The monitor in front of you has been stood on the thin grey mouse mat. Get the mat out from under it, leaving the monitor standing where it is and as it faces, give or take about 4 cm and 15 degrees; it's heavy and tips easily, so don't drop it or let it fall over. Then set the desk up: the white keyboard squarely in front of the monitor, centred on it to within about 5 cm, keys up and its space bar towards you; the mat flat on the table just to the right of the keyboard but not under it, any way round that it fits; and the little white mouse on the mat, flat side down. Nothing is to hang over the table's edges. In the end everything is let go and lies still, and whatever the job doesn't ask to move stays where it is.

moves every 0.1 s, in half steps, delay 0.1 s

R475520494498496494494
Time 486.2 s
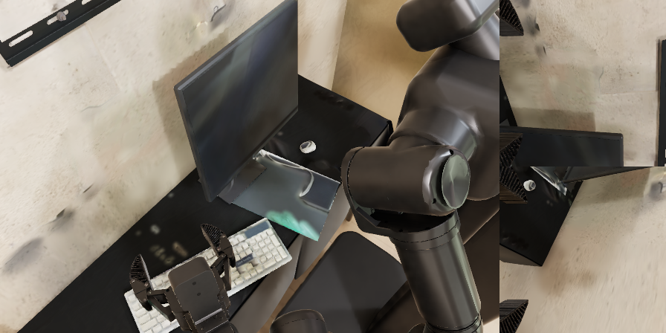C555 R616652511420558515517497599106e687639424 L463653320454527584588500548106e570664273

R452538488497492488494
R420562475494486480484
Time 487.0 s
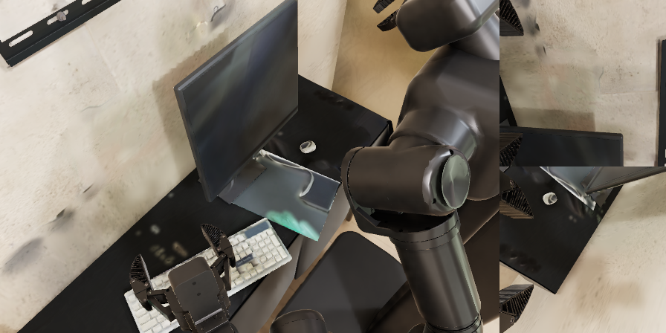C555 R586678501437578501503500600077e682634441 L463653320454527584588500548106e570664273

R414590436495486484500
R422592433496486486500
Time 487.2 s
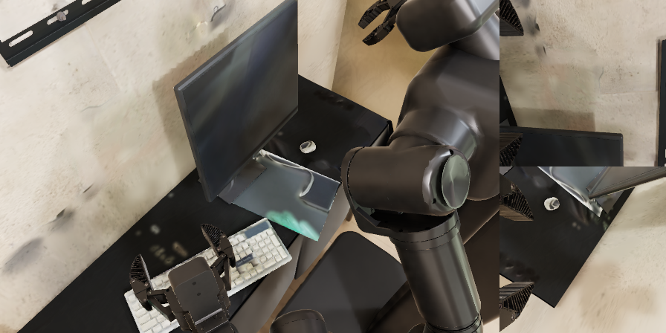C555 R577687495442581498498502600073e678633448 L463653320454527584588500548106e570664273

R425592434497484488500
R431596432497484492500
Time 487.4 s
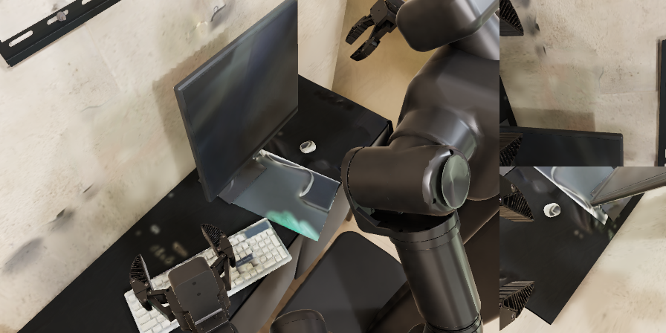C555 R569697489446584494494503600072e673632454 L463653320454527584588500548106e570664273

R436598432498482494500
R446604426498478497500
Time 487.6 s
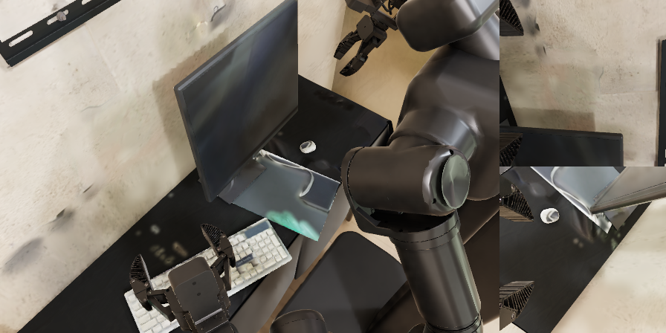C555 R562706482448585491488503599072e668632459 L463653320454527584588500548106e570664273

R451604430500476500500
R457608425500474504500
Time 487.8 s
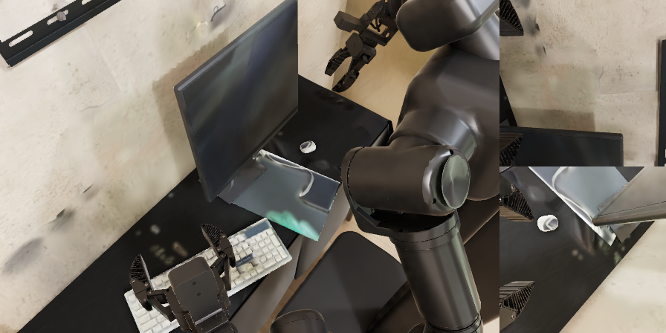C555 R556720474450586487478503598072e662636462 L463653320454527584588500548106e570664273

R459608420498470508500
R472600426496470509500
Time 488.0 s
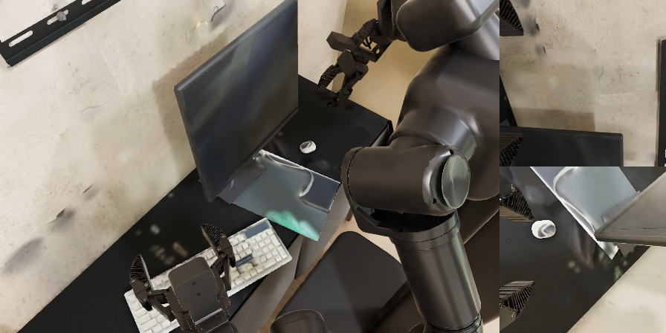C555 R552727469449584483470501596072e660642461 L463653320454527584588500548106e570664273

R480592435496472509500
R491566456500480507500
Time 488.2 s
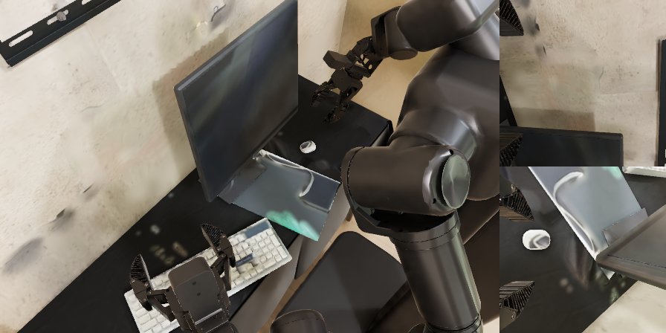C555 R549739460448582476458500591072e657649458 L463653320454527584588500548106e570664273

R495544470499486503500
R496518490499494503500
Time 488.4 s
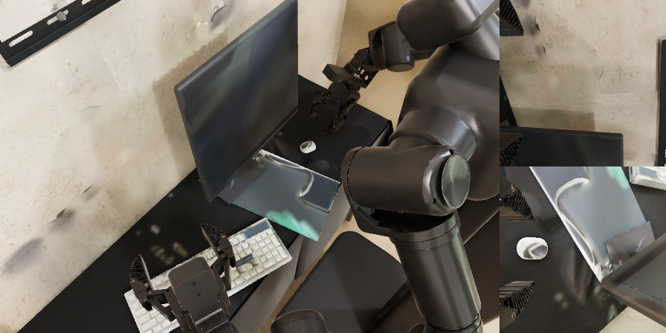C555 R549743457448581473454500589072e656651456 L463653320454527584588500548106e570664273

R496506498
hold
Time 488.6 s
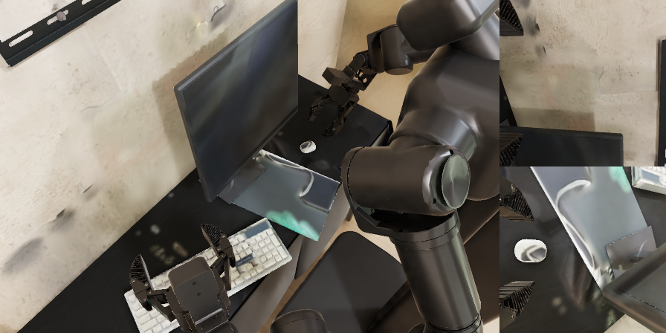C555 R548744456448581472452500588072e655652456 L463653320454527584588500548106e570664273

hold
hold
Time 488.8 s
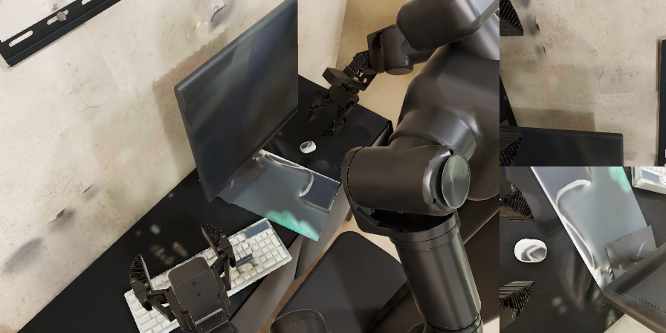C555 R548745456448581472453500588072e655653456 L463653320454527584588500548106e570664273

R491528496500502500500
R482554490500506500500
R478568483499508498500
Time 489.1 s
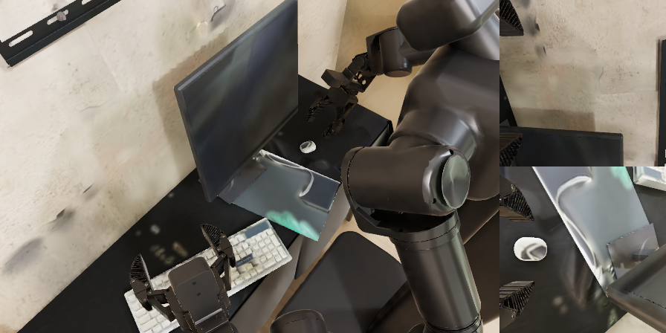C555 R547748456448581473454499589072e653655454 L463653320454527584588500548106e570664273

R476570484499506498500
R483554492500504500487
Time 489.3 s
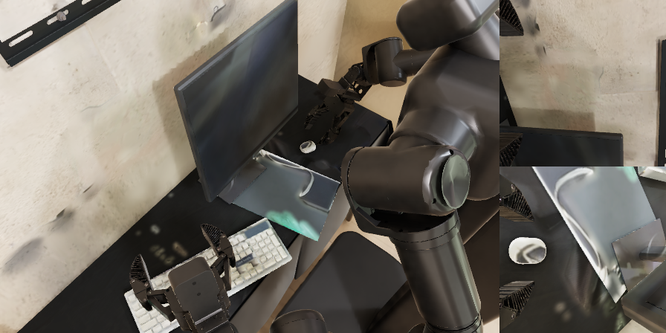C555 R545755455447581474456500590072e650659451 L463653320454527584588500548106e570664273

R493538497500502500487
R498518501500500500460
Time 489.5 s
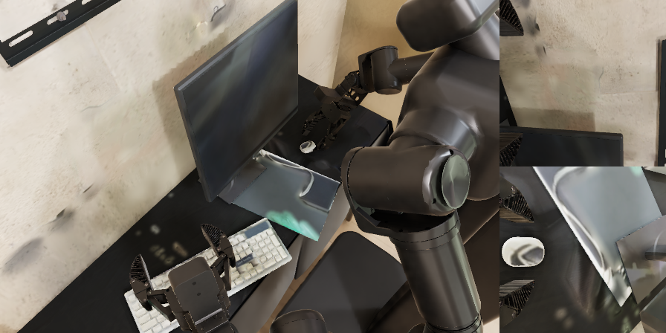C555 R544760454447581475457500590066e648663449 L463653320454527584588500548106e570664273

R498506501500500500460
R498500501501500502460
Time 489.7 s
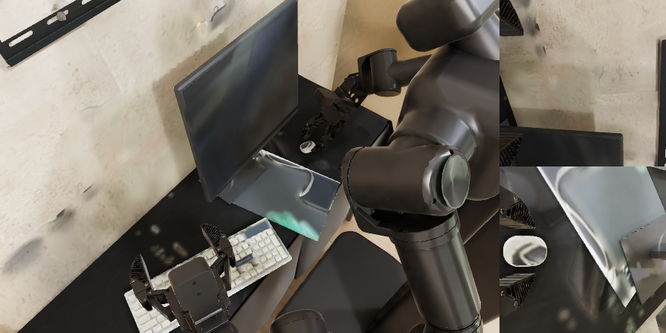C555 R544762454447581475458500591046e647663449 L463653320454527584588500548106e570664273

R498500501500500500463
R500500500500498500463
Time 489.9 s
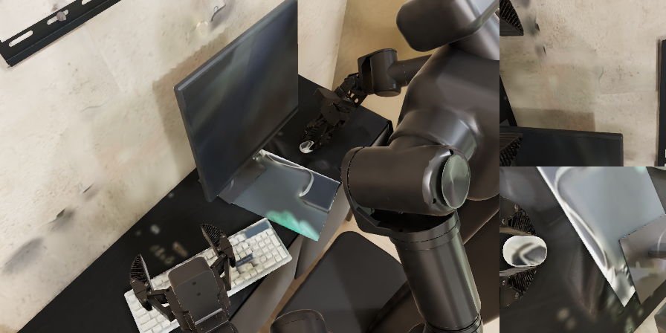C555 R544762454447581475458500591038e647663449 L463653320454527584588500548106e570664273

R500500500500498500463
hold
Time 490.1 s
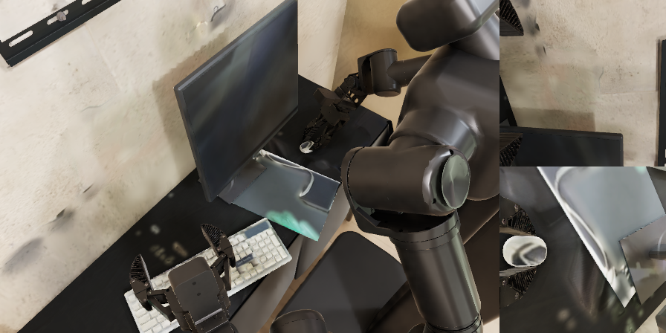C555 R544762454447581475457500590038e647663449 L463653320454527584588500548106e570664273

hold
hold
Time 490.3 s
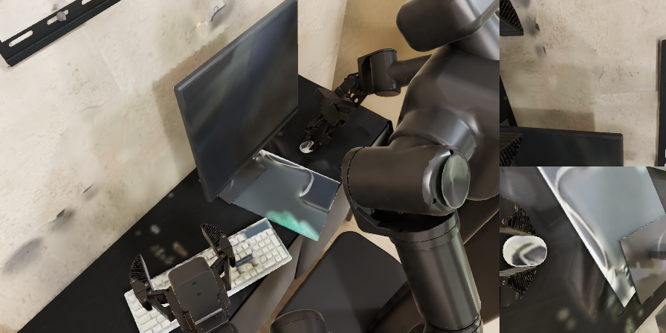C555 R544762454447581475457500590038e647663449 L463653320454527584588500548106e570664273

hold
R509470504
R517442508
R506432484497510502490
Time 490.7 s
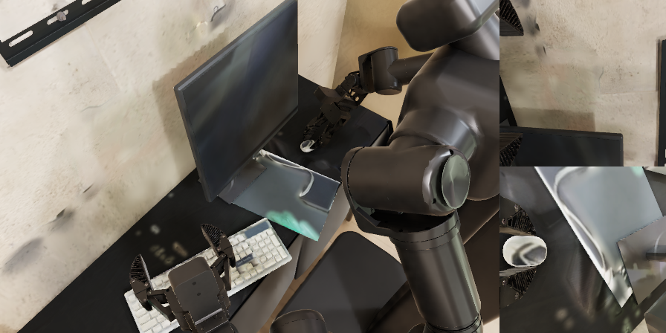C555 R544758454447581474457500590038e649662450 L463653320454527584588500548106e570664273

R493436452492520503490
R470456408491522501490
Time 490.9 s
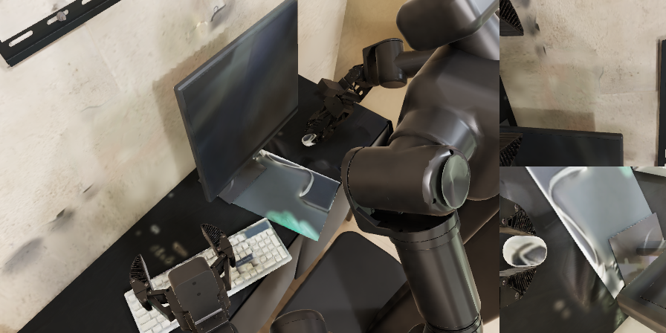C555 R544750451445580476463502593038e653660449 L463653320454527584588500548106e570664273

R452474391493522500490
R434484374497508499490
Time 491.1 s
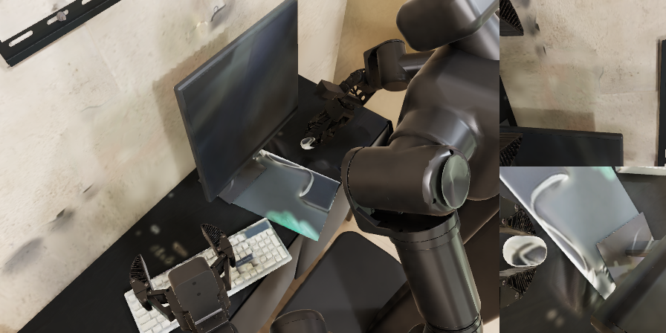C555 R541748445444580480470503595038e653662446 L463653320454527584588500548106e570664273

R433494376504496495490
R423498383506480498490
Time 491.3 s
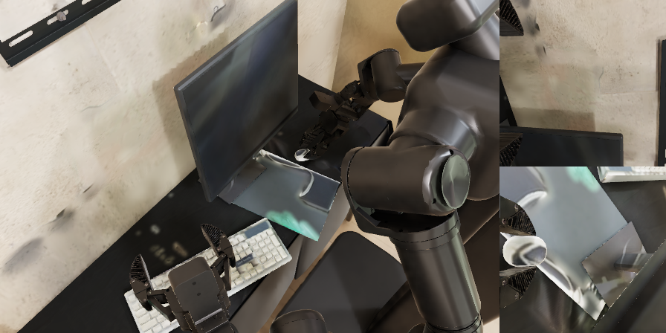C555 R536748432445581481472503596038e649668440 L463653320454527584588500548106e570664273

R422502384504466502490
R445530421502470503490
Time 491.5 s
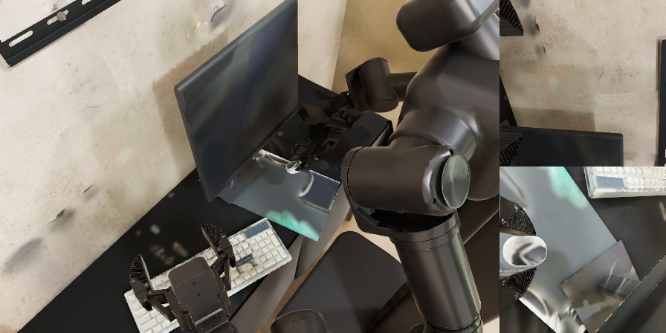C555 R528747420446581478464501593038e641672438 L463653320454527584588500548106e570664273

R466552450501480502490
R490560480502492499490
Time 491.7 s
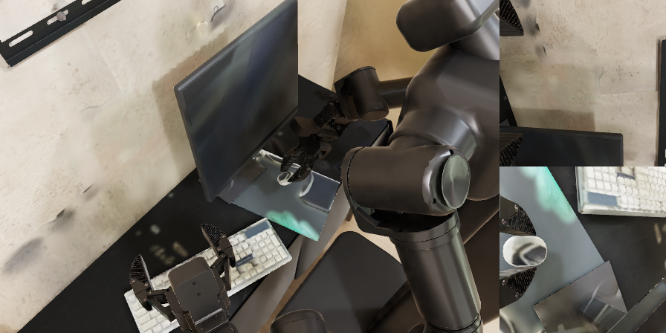C555 R522753413448581473454500589038e634674438 L463653320454527584588500548106e570664273

R496550490
R502536499
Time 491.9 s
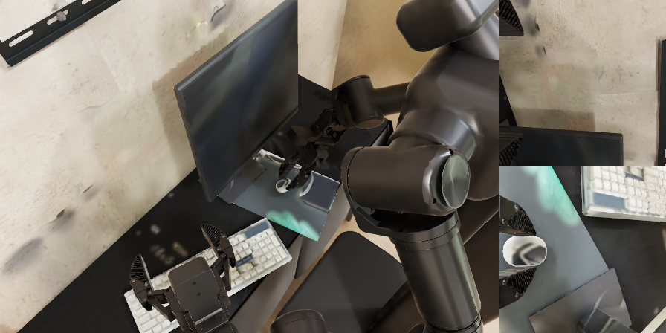C555 R522756411448581472453500588038e632675437 L463653320454527584588500548106e570664273

R502526499
R501512497500500500523
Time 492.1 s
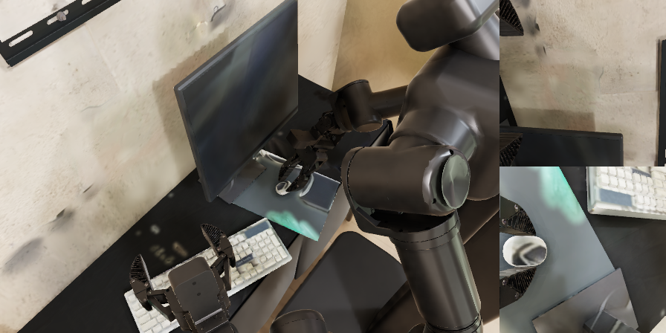C555 R522760412448581472453500588038e632675436 L463653320454527584588500548106e570664273

R502506499500500500523
R500502500500500500520
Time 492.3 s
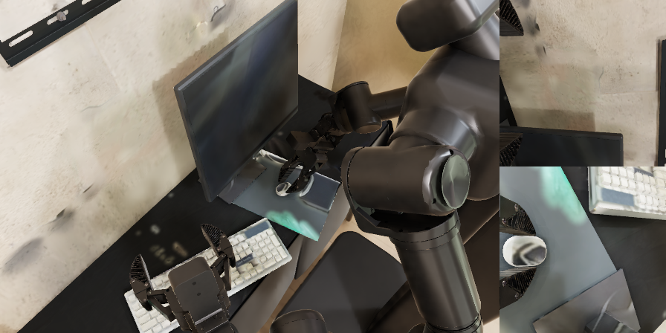C555 R522760411448581472452500588050e631675436 L463653320454527584588500548106e570664273

R502502499500500500509
hold
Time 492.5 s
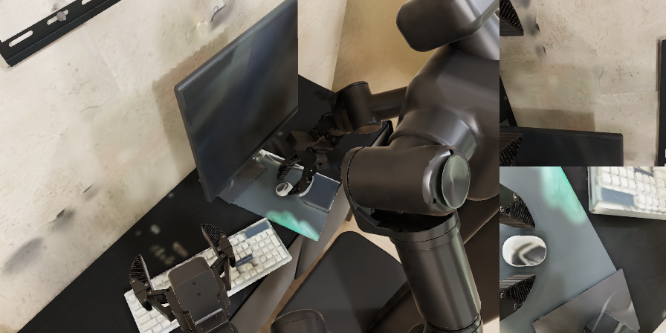C555 R522761412448581472452500588058e631675436 L463653320454527584588500548106e570664273

hold
hold
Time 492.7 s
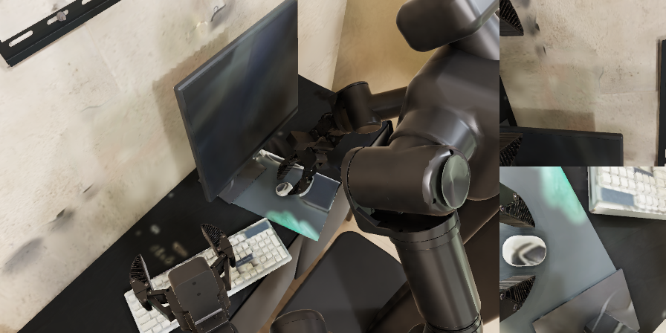C555 R522761412448581472452500588059e631675436 L463653320454527584588500548106e570664273

R509470504 L506500525496504500476
R518438510 L509498548491510501476
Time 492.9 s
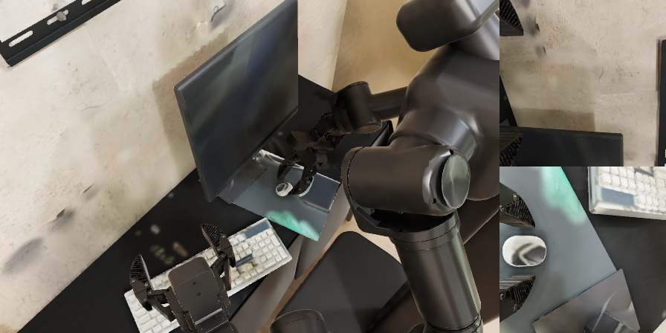C555 R522760411448581472452500588059e632675437 L463653321454528584588500548104e570664272

R538424493490508511500 L515498564489514502460
R555428467481516522500 L515498564489514502465
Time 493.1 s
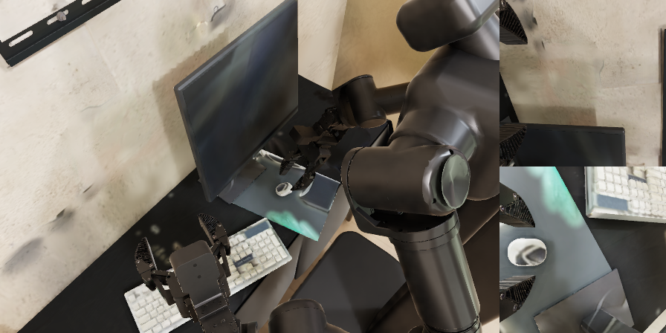C555 R524750412444578472454499589059e639673437 L464652328458531585590503543080e568663271

R580464440465526527500 L516500566491512501460e484482475
R585486429454532529500 L517500568492512503465e483480473
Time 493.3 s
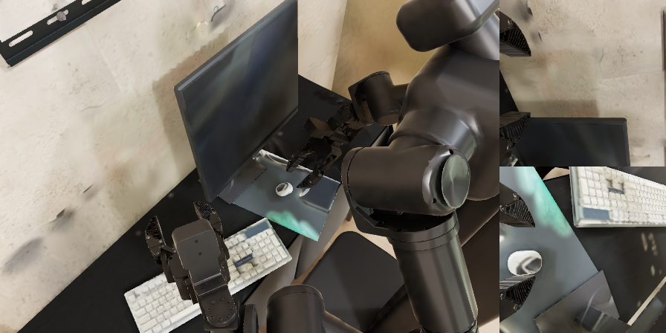C555 R528745407437571469459503591059e648671434 L465652333460533586591505541062e567663270

R595504437449536520500 L525504584494514506460
R592506447449536516500 L528504601494514509467
